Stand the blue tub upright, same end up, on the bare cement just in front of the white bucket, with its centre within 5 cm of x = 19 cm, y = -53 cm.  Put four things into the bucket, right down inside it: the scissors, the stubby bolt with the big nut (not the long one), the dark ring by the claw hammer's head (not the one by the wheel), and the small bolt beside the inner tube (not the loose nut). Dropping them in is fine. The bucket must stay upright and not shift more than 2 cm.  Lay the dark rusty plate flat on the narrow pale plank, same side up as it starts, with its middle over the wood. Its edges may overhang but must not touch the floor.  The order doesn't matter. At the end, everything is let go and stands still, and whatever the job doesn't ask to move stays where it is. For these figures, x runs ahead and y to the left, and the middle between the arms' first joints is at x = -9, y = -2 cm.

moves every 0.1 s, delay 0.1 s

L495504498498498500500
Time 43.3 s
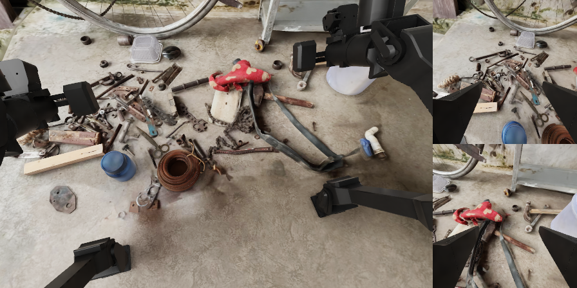C566 R565596361483565574598501521087 L414597321487565575598497520086

L482513492493494499500
L465525483485489496500
L451534472479483494500
L445539459475480491500
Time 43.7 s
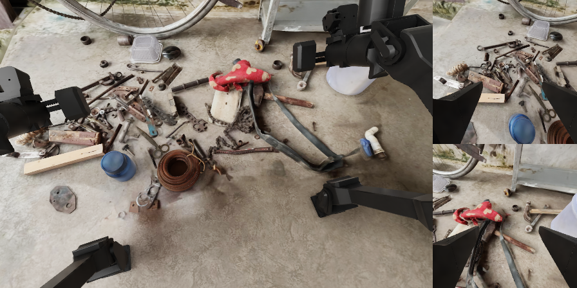C566 R565596361483565574598501521086 L405604316481575563595497532086

L447541448473478488500
L453538438473477485500
L463533435475477483500
L472526436478479482500
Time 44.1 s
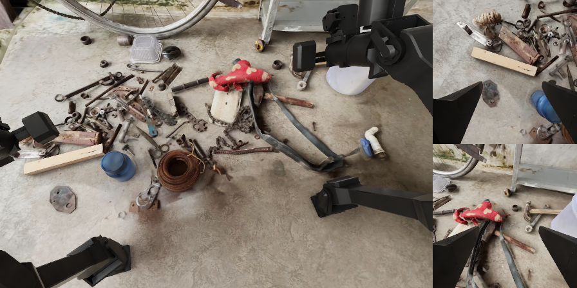C566 R565596361483565574598501521086 L386619294484595526580497560086

L483518444482482483500
L491511457487486486500
L496505474493492491500
L499502490498497496500
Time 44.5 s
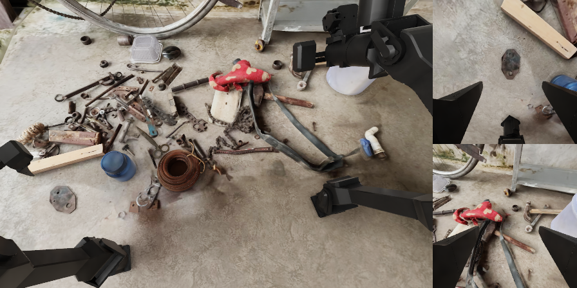C566 R565596361483565574598501521086 L380626274502600502564497577086

hold
hold
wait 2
R507516503495502499500
R525556505481508496500
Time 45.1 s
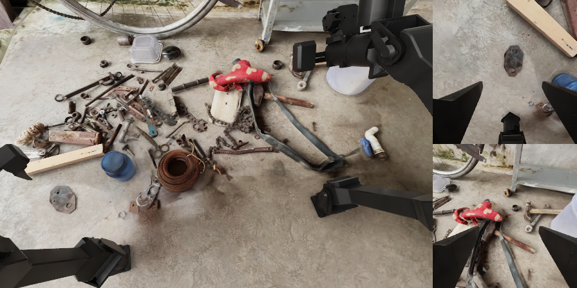C566 R566597361484566574598501521086 L380626272504600500563497578086

R549602499463514493500
R563627479451518494500
R562621456449519499500
R549595444456517502500
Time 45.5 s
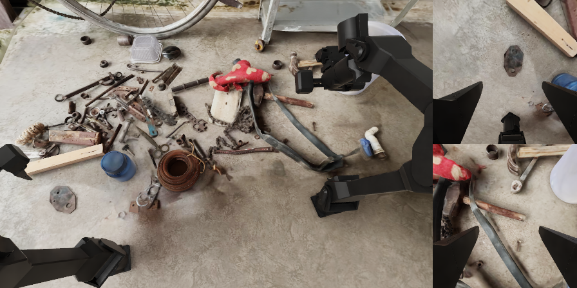C566 R585637355500595533600499501086 L380626273504600500563497578086

R528557456471510503500
R510522481488504501500
R502504497
hold
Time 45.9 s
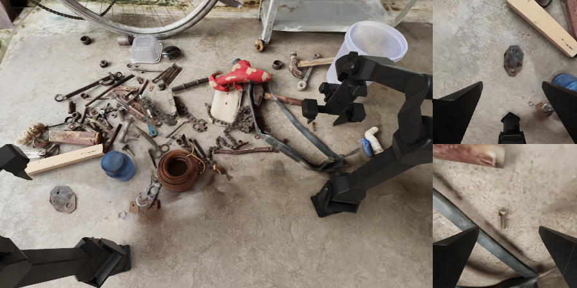C566 R596657341500600499599500488086 L380626272504600500563497578086

hold
hold
R499501501501500501460
R498502501501500500460
R498504500500499500460
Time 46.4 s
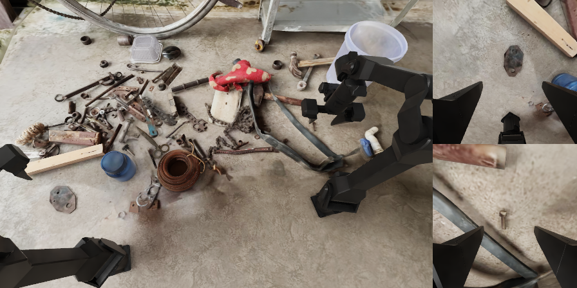C566 R595657341500600499599500488062 L380626272504600500563497578086

R498504501500499500476
R498504500
R498504500
R498505500
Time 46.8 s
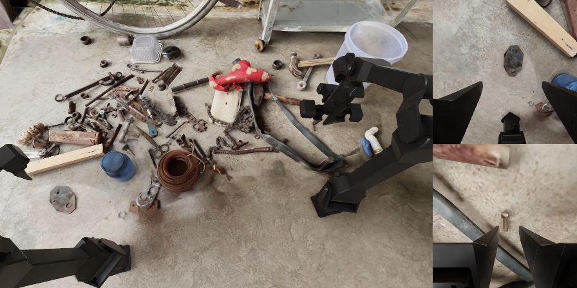C566 R595659341500600499599500489027 L380626272504600500563497578086

R498505500
R498504501500499501500
R499504500
R500505500
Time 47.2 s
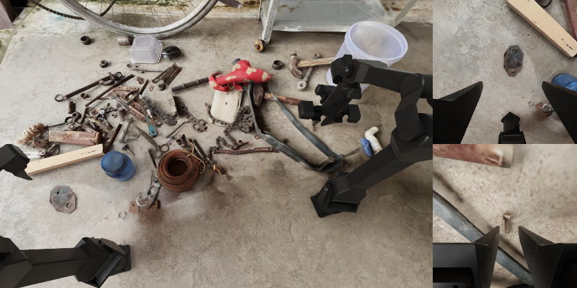C566 R594660342500600499599500489026 L380626273504600500563497578086

R500505500
R500505500
R500504500
R499505500
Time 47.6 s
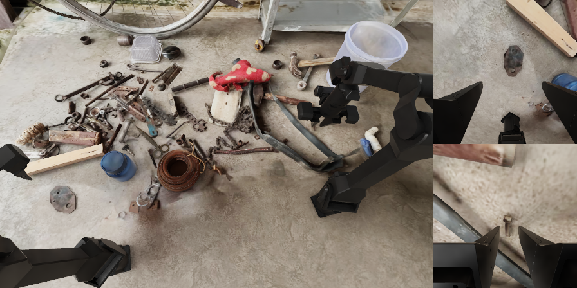C566 R594662342499600499599500490026 L380626273504600501563497578086

R500505499
R500505499
R500505499
R500505499
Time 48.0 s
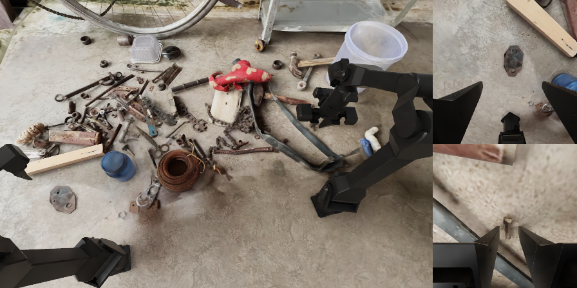C566 R594664342499600499599500490026 L380626273504600501563497578086

R500505499
R500500500
R500500500
hold
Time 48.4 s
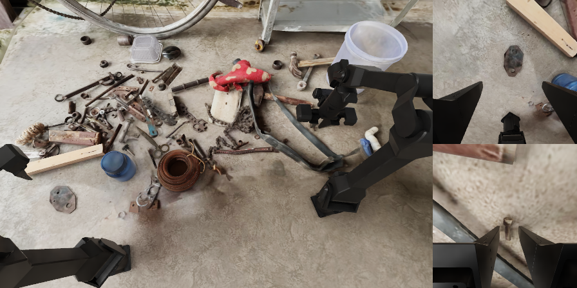C566 R594665341499600499599501490026 L380626273504600501563497578086

hold
hold
hold
R500501500501500500473
R500501500500500500473
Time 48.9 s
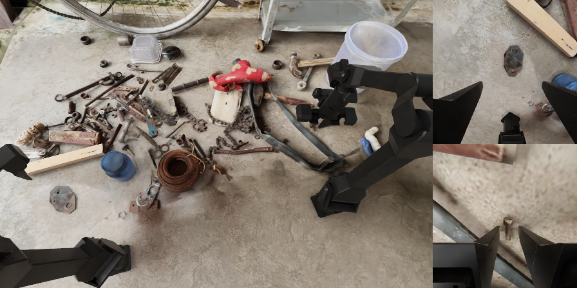C566 R594665342499600499599501490020 L380626273504600501563497578086

R501501499500500500486
R501501500500500500493
R500501499500500500493
R500501499499500500493
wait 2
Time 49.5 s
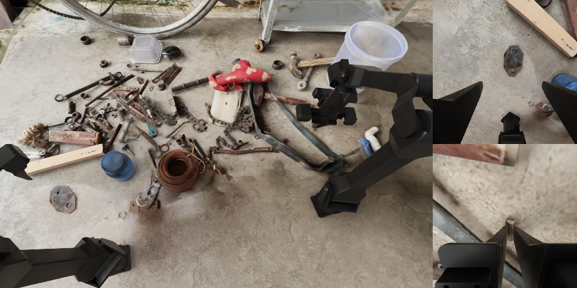C566 R594665342499600500599501490007 L380626273504600500563497578086

hold
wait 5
R501488500503501499493
R501474501507502498493
R502457502511504497494
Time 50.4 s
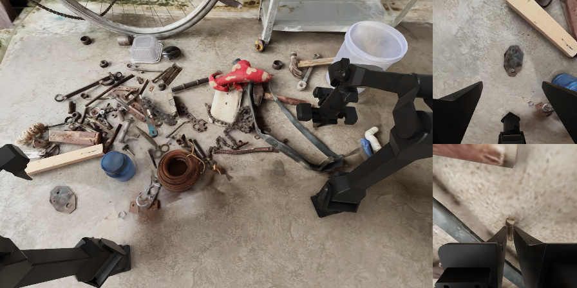C566 R594662342500600502599501490007 L380626273504600500563497578086

R502447503513504497494
R502442505514504497494
R503443506514504497494
R509445513515504497494
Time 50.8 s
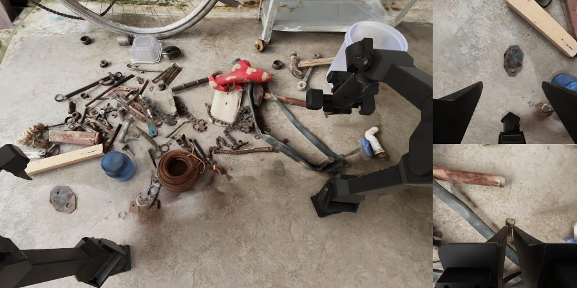C566 R595641344505598519599498484007 L380626273504600500563497578086

R515449519515504496494
R523455528515505496494
R527462534514504497494
R530467537514504497494
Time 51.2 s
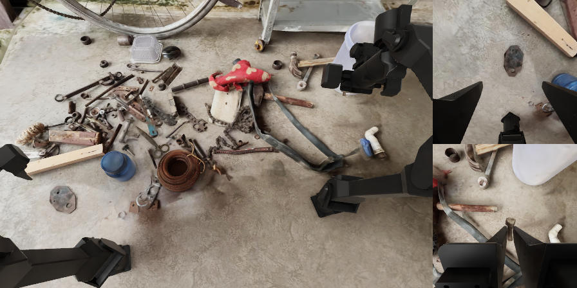C566 R602622353511592538597497477007 L380626273504600500563497578086

R530468538514504497494
R530467539514504497494
R530467539514504497494
R531468538514504496494
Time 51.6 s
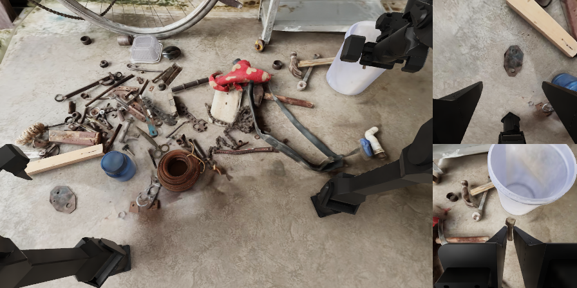C566 R614610368518583553596498471007 L380626273504600500563497578086

R530468538514503496494
R530468538514504497494
R529467539514504497494
R527471534512503497494
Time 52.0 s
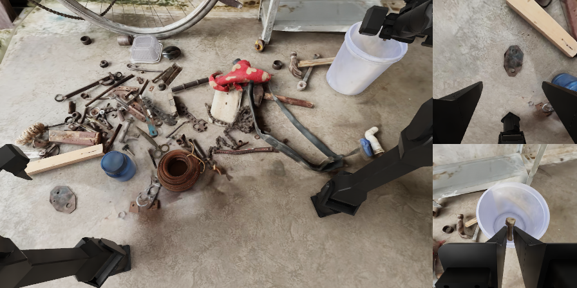C566 R627598383525570566594499466007 L380626273504600500563497578086

R523475529511503498494
R512485516506501499494
R505494504
hold
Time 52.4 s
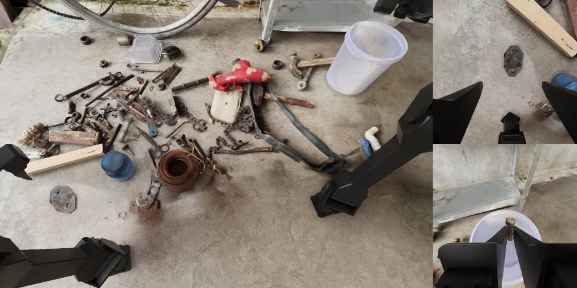C566 R634590393529562573593501462007 L380626273504600500563497578086

hold
hold
R499495500501500500540
R499493500500500500540
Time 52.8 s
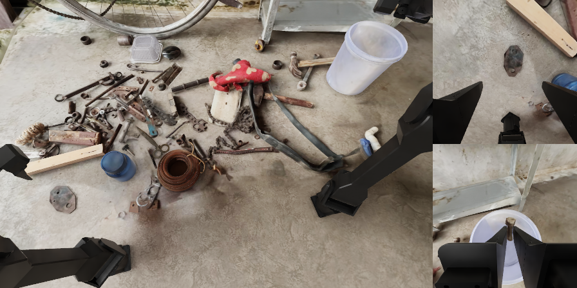C566 R634590393529562573593501463010 L380626273504600500563497578086

R500494500500500500540
R500498500500500499540
R501500500500500500533
R500500500500500500523
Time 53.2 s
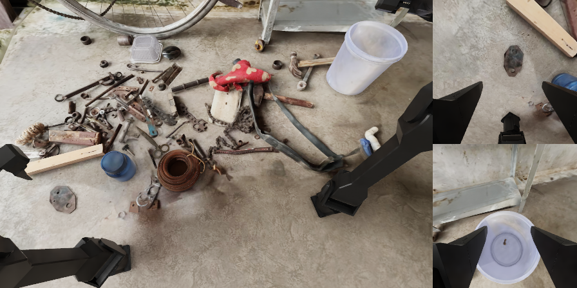C566 R634588393528562573593501463073 L380626273504600500563497578086

hold
hold
hold
hold
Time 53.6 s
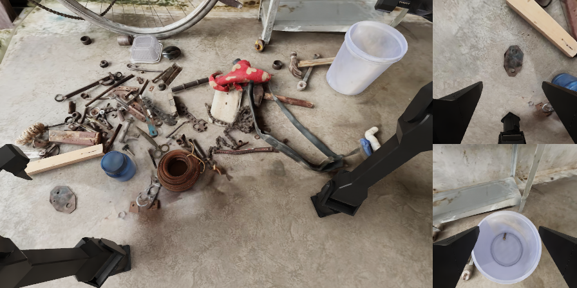C566 R634588393528562573593501463086 L380626273504600500563497578086

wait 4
R497500502
R488502507500497500500
R474505514500493500500
R459508521500490500500
R444512525499487500500
R430514527499484500500
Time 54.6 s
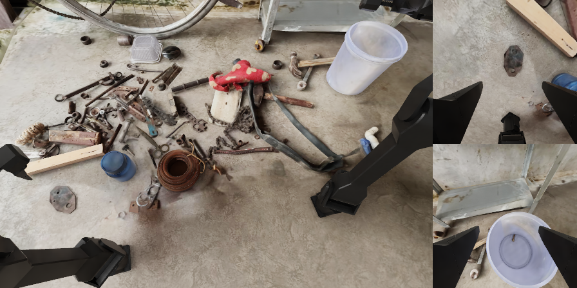C566 R622590399521562576596501473086 L380626273504600501563497578086

R418516526499481500500
R405517523499479501500
R393518517499478500500
R382521508499476500500
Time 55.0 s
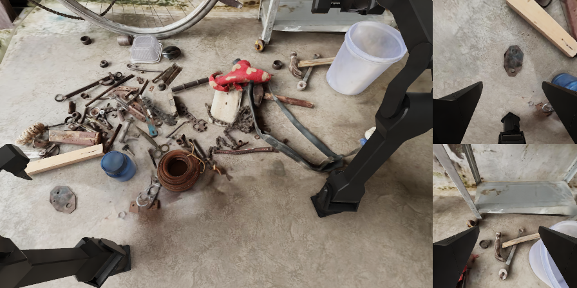C566 R587597410500563578600501499086 L380626273504600501563497578086

R376522497500475500500
R371523484499474500500
R368525470499473500500
R368524455499472500500
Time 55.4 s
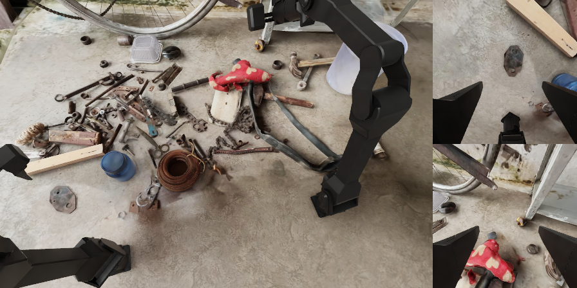C566 R535605408473563572594501535086 L380626273504600501563497578086

R371525442499472500500
R378525429499473499500
R387525419499473499500
R398524410500474499500
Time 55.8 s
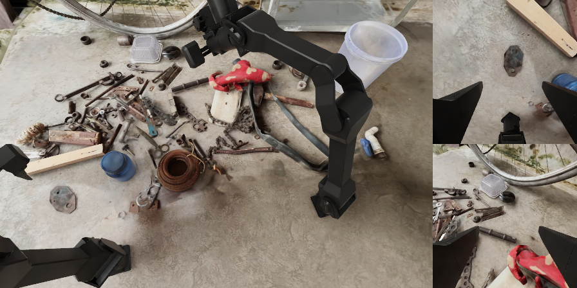C566 R484616383448565556574501568086 L380626273504600500563497578086

R410523405500475499500
R423523401500477499500
R436522402499478499500
R449520408499480500500
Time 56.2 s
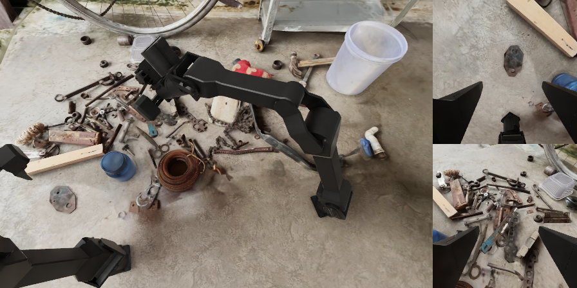C566 R448625345433566535547501588086 L380626273504600500563497578086

R461517417500483500500
R470515427500486500500
R478512439500488499500
R487509457500492499500
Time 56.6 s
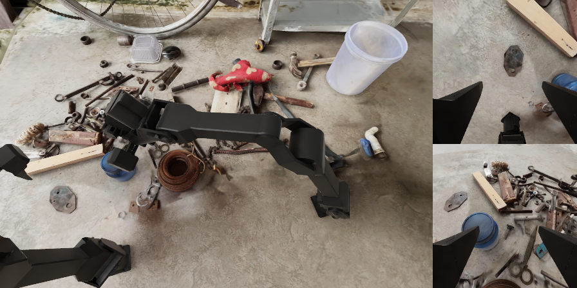C566 R432631312427566518525501597086 L380626273504600500563497578086

R493506476500495500500
R497504490
R499502499
hold
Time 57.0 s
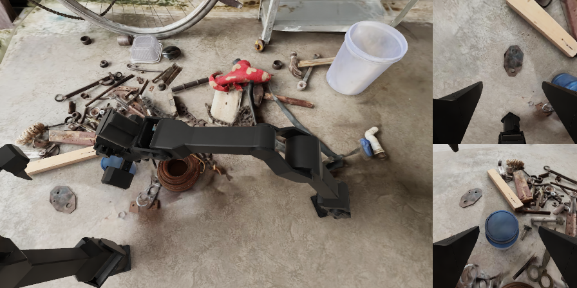C566 R429633304426566514519501598086 L380626273504600500563497578086

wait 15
R497504498
R494509496
R493513496
R495509498
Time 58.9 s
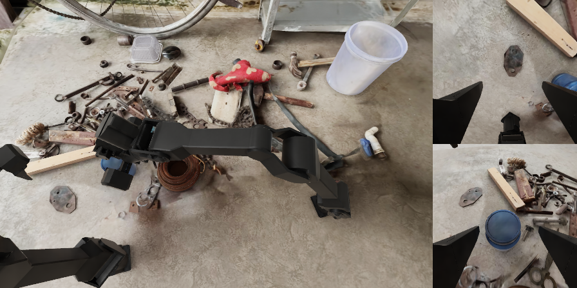C566 R428636303426566513519501598086 L380626273504600500563497578086

R495508498
R493509498
R493511499500499499500
R495511499
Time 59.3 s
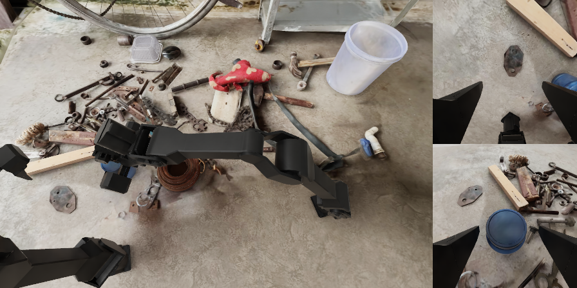C566 R425639302426566513519501598086 L380626273504600500563497578086

R495510500
R495512500
R495511500
R497506501
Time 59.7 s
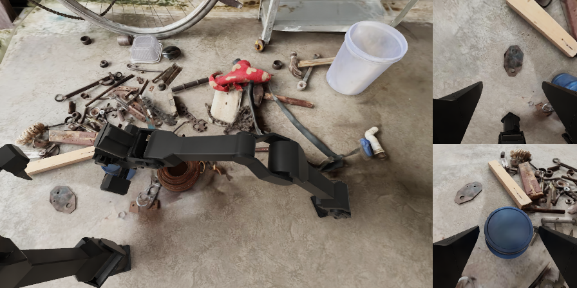C566 R424644302427567513518501598086 L380626273504600500563497578086

R498504501
R498502501
R499502501500501501460
R500501500500500500460
